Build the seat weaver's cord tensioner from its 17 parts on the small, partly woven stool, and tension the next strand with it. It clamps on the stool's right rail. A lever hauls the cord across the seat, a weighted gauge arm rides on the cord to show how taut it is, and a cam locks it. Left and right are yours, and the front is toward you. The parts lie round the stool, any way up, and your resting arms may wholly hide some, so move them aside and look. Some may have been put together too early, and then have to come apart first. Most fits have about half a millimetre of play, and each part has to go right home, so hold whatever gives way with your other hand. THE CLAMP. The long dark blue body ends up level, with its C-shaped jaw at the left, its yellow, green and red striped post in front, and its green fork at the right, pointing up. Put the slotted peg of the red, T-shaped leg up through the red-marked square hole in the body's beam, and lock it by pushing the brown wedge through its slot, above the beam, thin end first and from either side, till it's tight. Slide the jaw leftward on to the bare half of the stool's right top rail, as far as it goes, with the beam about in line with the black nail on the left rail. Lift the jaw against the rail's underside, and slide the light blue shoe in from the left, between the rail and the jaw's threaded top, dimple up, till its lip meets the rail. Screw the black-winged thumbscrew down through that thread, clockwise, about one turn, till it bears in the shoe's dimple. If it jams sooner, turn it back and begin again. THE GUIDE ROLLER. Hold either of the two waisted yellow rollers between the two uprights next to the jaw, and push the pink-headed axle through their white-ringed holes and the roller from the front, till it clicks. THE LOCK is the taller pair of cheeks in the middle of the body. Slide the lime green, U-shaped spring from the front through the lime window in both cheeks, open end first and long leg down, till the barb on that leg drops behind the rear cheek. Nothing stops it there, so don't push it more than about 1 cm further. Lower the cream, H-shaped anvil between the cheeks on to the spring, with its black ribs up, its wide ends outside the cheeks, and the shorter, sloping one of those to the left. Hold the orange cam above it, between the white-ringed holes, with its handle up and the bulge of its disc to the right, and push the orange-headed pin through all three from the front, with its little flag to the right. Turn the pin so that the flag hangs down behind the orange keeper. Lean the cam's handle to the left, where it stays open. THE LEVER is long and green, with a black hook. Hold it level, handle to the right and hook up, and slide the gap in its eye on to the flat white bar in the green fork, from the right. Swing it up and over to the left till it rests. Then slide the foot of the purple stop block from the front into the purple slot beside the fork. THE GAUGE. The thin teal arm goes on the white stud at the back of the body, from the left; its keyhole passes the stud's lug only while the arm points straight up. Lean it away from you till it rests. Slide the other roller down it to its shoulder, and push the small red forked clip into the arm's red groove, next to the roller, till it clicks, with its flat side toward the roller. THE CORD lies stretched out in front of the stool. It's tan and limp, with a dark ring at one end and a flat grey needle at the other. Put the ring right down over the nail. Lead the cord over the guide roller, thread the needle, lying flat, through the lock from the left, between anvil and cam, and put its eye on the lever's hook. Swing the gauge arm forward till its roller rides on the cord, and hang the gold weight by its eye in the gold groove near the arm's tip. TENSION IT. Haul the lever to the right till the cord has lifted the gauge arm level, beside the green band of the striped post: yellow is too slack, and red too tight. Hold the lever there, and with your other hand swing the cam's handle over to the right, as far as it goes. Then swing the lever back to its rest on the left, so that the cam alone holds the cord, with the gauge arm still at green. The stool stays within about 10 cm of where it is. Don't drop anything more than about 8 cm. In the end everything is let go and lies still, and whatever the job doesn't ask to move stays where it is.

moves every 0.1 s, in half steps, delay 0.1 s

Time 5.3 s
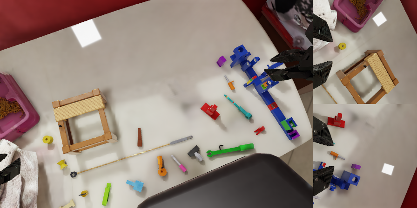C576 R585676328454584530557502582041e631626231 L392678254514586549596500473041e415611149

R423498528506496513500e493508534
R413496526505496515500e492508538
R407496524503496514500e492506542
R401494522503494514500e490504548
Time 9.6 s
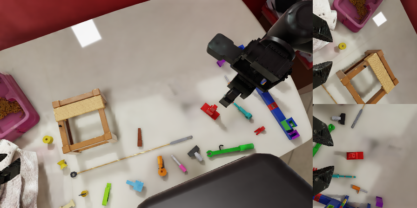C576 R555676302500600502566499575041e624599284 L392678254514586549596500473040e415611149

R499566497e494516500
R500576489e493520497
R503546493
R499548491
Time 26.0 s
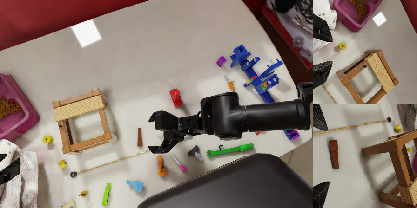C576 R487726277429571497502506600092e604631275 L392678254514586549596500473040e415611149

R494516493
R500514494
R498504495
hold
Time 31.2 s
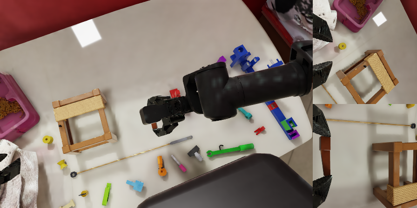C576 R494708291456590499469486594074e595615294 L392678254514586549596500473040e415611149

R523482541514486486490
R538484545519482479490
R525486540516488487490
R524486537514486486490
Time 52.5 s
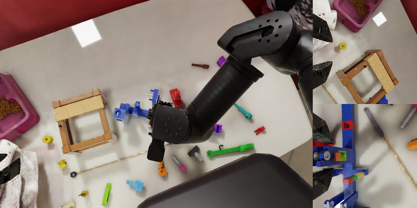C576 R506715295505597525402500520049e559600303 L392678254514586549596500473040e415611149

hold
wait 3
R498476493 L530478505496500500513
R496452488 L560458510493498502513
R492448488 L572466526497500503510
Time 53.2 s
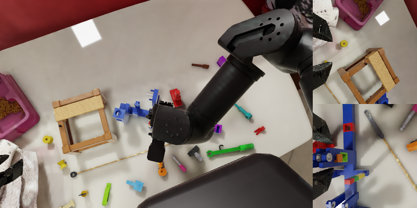C576 R506712294506597525402501520049e559599304 L396676254513588546597498475046e415612150

R493454491 L570490529499502504505
R497460490 L571504527497502501500
R504456500499508504500 L571506527497502501500
R513452509498518506500 L570508529497500501500
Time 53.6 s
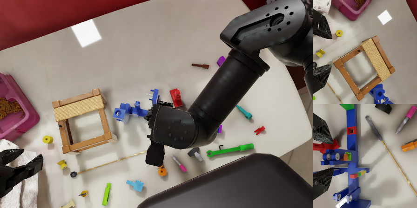C576 R506701291505597524402500522049e561593305 L411675258511590542597500475053e413617158

R518450515497522507500 L572508530
R524462522495522509500 L571508532500500500500e470498551
R531474531495524509500 L562512528497500501500e460484553
R533482536495526509500 L562512528495498502500e466492560
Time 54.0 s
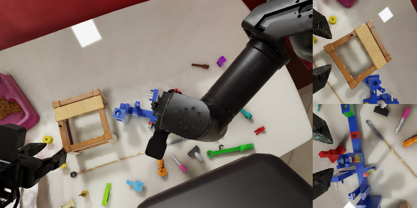C576 R510694295504598521407496536049e569591307 L424678262511590541597499475053e411622166

R535484537495526509500 L568514529e481512566
R539488539495526509500 L570516529496498500500
R539488537495524507500 L568516529
R539490539495524507500 L566518528496500500500e473482554
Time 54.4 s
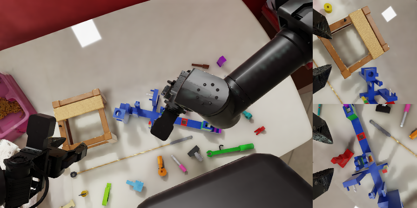C576 R518690303502599517416492554049e585590306 L439681268509592539597500477053e407622179

R538490540495524509500 L570518525e474480556
R540492541495526509500 L564522518495502502500
R541492544495526509500 L569520522
R543492544495526509500 L572518526496500499500e515526561
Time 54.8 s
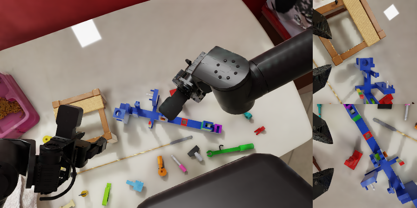C576 R525688311498599513427490567049e598589303 L452686272508593536597500477053e406624189

R545492545495526507500 L570516525e515522561
R543492544495526507500e547488479 L567518526497502501500
R543492544495526509500 L572520524496500500500
R541490550497524507500 L572518524
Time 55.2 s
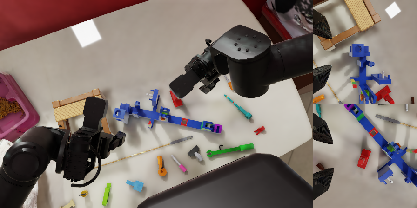C576 R533687318496599509439490578049e607588299 L463689276507594534598500478053e410629199

R543490551497526507500 L570520525496500500500e526516559
R543494544495526507500 L570520525e523510562
R544494547495526507500 L565518525497502501500
R542494546495524509500 L568520524496500500500
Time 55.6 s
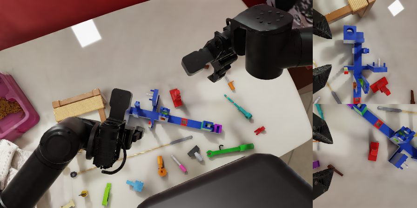C576 R541684328492599507454490588049e614587295 L477693281507595531598500479053e416634210

R544494547496526509500 L568524524
R546496548497526507500 L569524522496500500500e532504555
R545496545495524507500 L567526521e529496558
R545496545495524507500 L563526526497502501500
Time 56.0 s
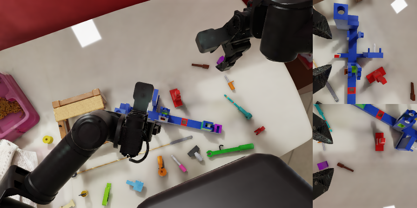C576 R549683337487599506470490595049e620586291 L490698285506596528598500480053e425637220

R544496547495526507500 L562528522496500500500
R542498546495526507500 L553540523
R544498547495526507500 L544552524e537500538
R541500544495524507500 L538554519497500501500e531494538
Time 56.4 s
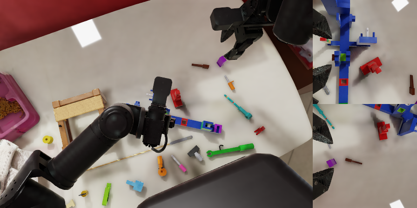C576 R558682347482598505490493599049e622586289 L503707290507596526598499480053e434639228

R542504546495526507500 L518528514
R541506544495526509500 L507506505
R536506540495522507500
R521506523499512504500
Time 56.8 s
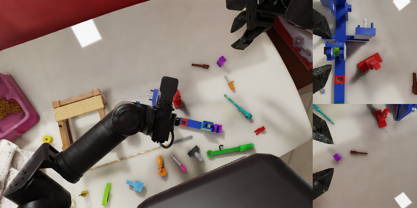C576 R565682355478597505506497600049e622586289 L505711292505597526598500480053e436638232

R511514515499508502500 Le492488514
R508522514497510503500 Le492486516
R508524512497510503500 L497498503
R505520510499506502500
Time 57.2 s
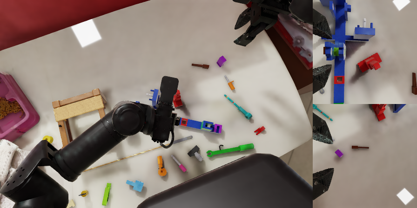C576 R568684359475597505515498599049e621588289 L505711292505596526598500480053e435637233

R505518508499504502500
R504516506497506501500
R506516507497506501500 Le492486514
R503514508499504502500 Le491484513
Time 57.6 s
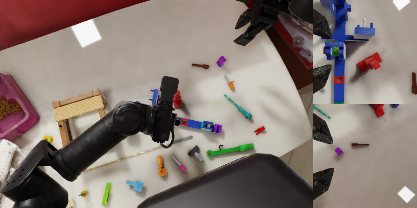C576 R568687360475597505518499598049e620589290 L506711292506597526598500480053e435636233

R504512506500504500500 L497500503
R501508503
R498506499
R498504499
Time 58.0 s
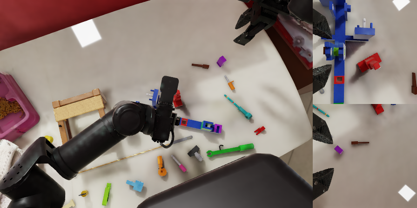C576 R569688362474597506520499598049e620589291 L505711292505596526598500480053e434635234

R501504498
hold
hold
hold
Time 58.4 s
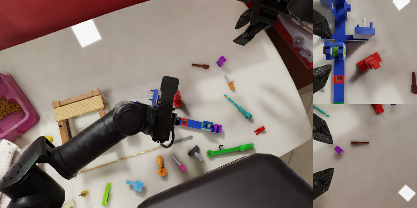C576 R569688361475597506520499598049e620590291 L506711292505596526598500480053e434635235

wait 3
L499522502
L499544502
L500556500
L503556497
L504548500
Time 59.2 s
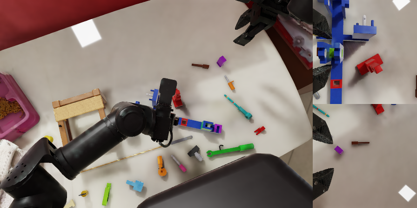C576 R569689361475597506520499598049e620590291 L505720294505596526598500480053e436636234

L504540500
L506532502
L506528502
L506516500
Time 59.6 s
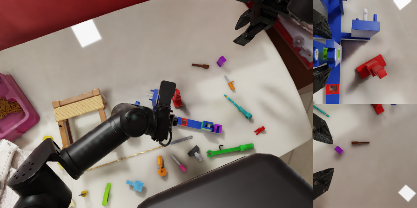C576 R569689361475597506520499598049e620590291 L505727295505596526598500480053e438637235

L505506498
L505502498500502500460
L505500498500502500460
L505500498500502500460
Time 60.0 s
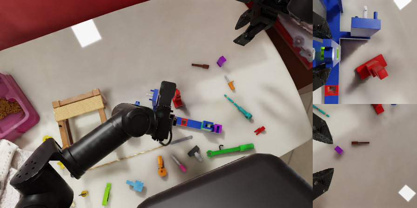C576 R569689361475597506520499598049e620590291 L505728294505596526598500480041e439637235

L501500498500502500465
L501500498500500500465
L500500500500500500465
L500480500
L500460500
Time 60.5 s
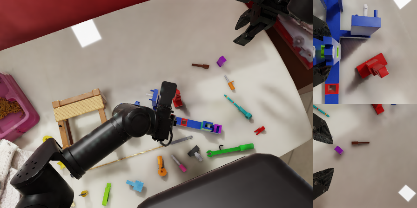C576 R569689361475597506520499598049e620590291 L505727293505597525598500479036e438637235

L502446505
L502444511
L500466511
L500484511
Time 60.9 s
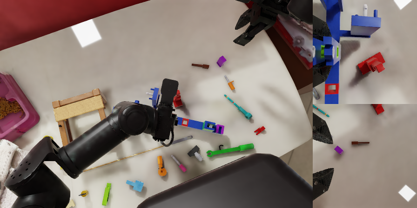C576 R569689361475597506520499598049e620590291 L506719293505597525598500479036e437636235

L498494506
L500494506
L500494506
L500496506
L499496504
hold
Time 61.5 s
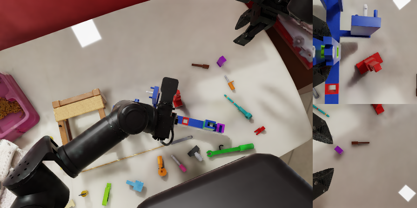C576 R569689361475597506520499598049e620590291 L506718294505597526598500479036e436635235

hold
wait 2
L497464507500492500490
L494430515500482500490
L491428533503474499490
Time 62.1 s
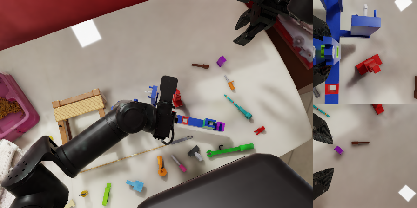C576 R569689361475597506520499598049e620590291 L505711295503597525599500485036e436635236

L489442539501470498490
L487454538500468500490
L490456537500468500490e501480526
L489464534498468499490e497474529
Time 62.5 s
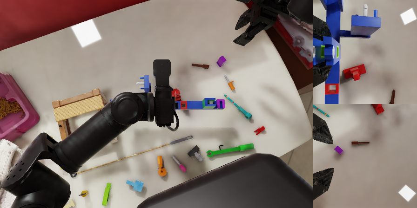C576 R569689361475597506520499598049e620590291 L502702302499597525600500506036e437634237

L482466540501470503490
L488490530501478503490
L498510516500488500490e498484516
L498520506498492499490e491480518
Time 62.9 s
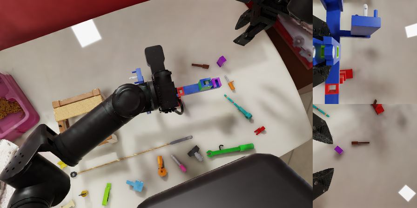C576 R569689361475597506520499598049e620590291 L500698308494597524597499525036e437631242

L491516507501494503490
L491514507501494503490
L496514505499494502490
L502516501e496480516
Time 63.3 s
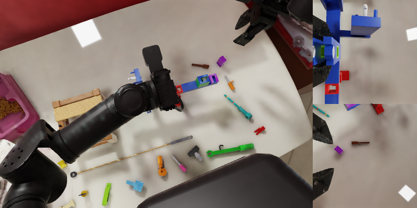C576 R569689361475597506520499598049e620590291 L499700310492597525595501530036e436629244

L503516497e491476518
L493508502
L493504502
hold
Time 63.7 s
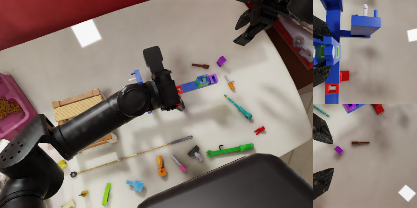C576 R569689361475597506520499598049e620590291 L499702310492597524595501530036e436626246

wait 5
L500506500
L501514498
L501518498501500498490
L502520494e494490504
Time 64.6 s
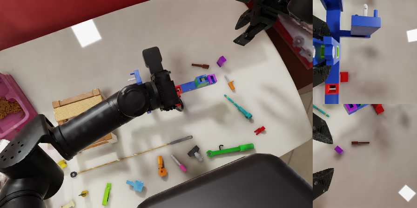C576 R569689361475597506520499598049e620590291 L499704310492597525595501530036e436626246

L500522496e493488508
L496520500
L498522499502500501490
L503524499
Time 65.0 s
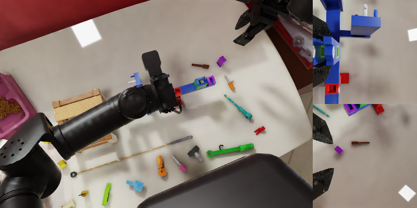C576 R569689361475597506520499598049e620590291 L498708310492597525595500530036e435625246

L505528493
L504524495e504496506
L505520498e503492510
L502508501
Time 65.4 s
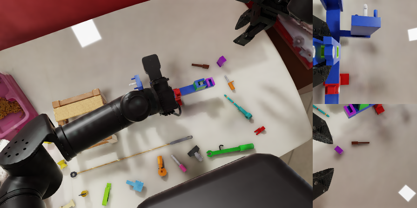C576 R569689361475597506520499598049e620590291 L499713309492596525595499531036e436626246

L502508501
L503512499
L503514499
L503516497
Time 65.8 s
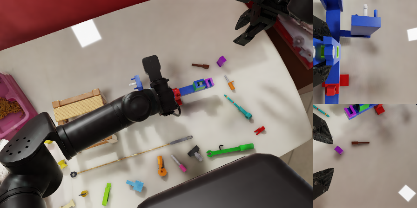C576 R569689361475597506520499598049e620590291 L498715310492596526595500530036e437625247

L505510498
L504506495
L505502498
L505502498
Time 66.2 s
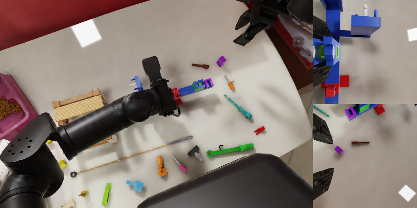C576 R569689361475597506520499598049e620590291 L498716310492596526595500531036e437626247

L505502498
L506500496
L503500497
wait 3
R500482500502484501481
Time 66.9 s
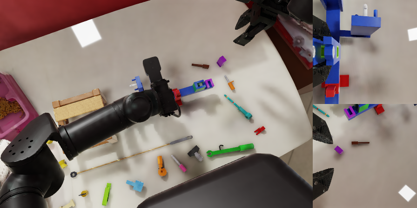C576 R569689361475597506520499598049e620589290 L499716310492596525595500530036e437626247

R501464498504468500481
R504468500506464500485
R503482499506464500494
R503496497504464500500
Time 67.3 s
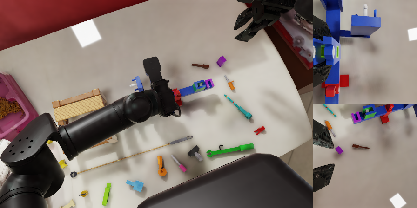C576 R568684360473596502494496600031e622588289 L499716310492596525595500530036e437626247

R503500499506464500500
R503504499506464500500
R502508494506464502500
R502512494506466502500
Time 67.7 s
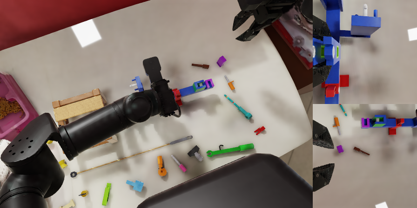C576 R568684360472596499470492595031e622588289 L499716310492596525595500530036e437626247

R502514494506464502500
R501514496507464503500
R501516496507466503500
R500518494509464505500
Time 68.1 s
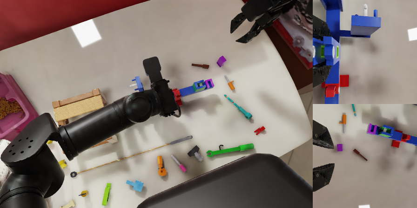C576 R567686359469595496444485581031e619590291 L499716310492596525595500530036e437626247

R500518496509464505500
R504518495509466504500
R500516496509466505500
R498518495509466505500
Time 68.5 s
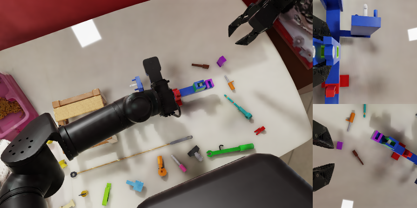C576 R567689357466594494425477562031e615593293 L499716310492596525595500530036e437626247

R499520497511466504500
R497518497510466506500
R497516497512466507500
R496518499513466505500
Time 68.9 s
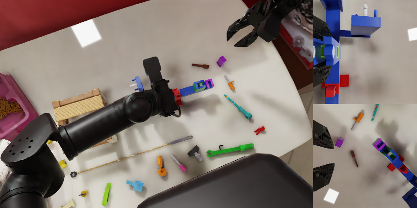C576 R566693356463593493413468538031e607596297 L499716310492596525595500530036e437626247

R494516498512466507500
R490510503514468508500
R490510503515468506500
R492510499517466506500
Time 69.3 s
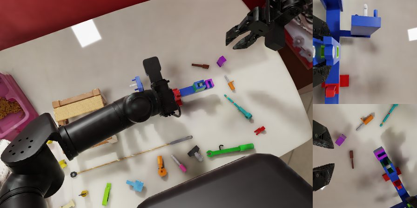C576 R566696356461592493409462516031e600597300 L499716310492596525595500530036e437626247

R490512498517464506500
R494512498517466506500
R497512497517466506500
R498514495519466507500
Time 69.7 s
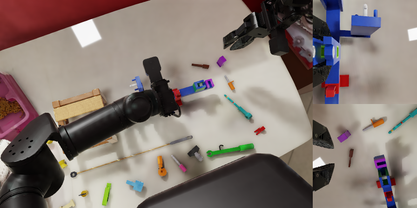C576 R564700355457590494411457485031e602595300 L499716310492596525595500530036e437626247

R498514495519468507500
R498514493518468505500
R498516493519468505500
R494516493519468505500
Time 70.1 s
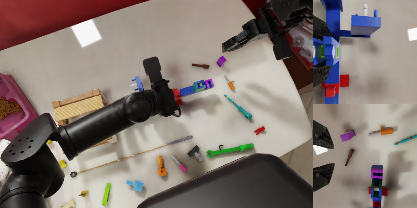C576 R563703355454589496420457458031e607594298 L499716310492596525595500530036e437626247

R499520491520468503500
R497520490520468503500
R500520489520468503500
R500522489520470503500
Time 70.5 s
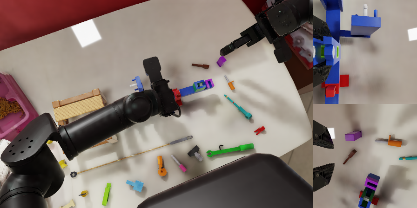C576 R562706354452588499432462437031e611594296 L499716310492596525595500530036e437626247

R498524489519470501500
R498524489519470501500
R495522490521470502500
R498526489522470500500
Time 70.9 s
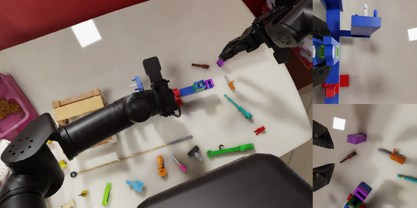C576 R560710353451587502449473418031e614595294 L499716310492596525595500530036e437626247

R497528490522470500500
R495530490522470500500
R495532490520470497500
R492534493514478497500
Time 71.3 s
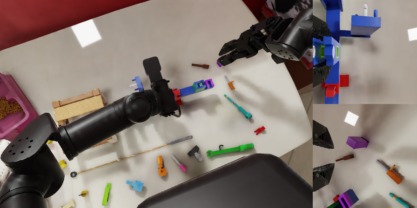C576 R559715352450587505469488406031e615597292 L499716310492596525595500530036e437626247

R491528496509488499500
R493524497506492500500
R497520497504492500500
R496518499503494499500
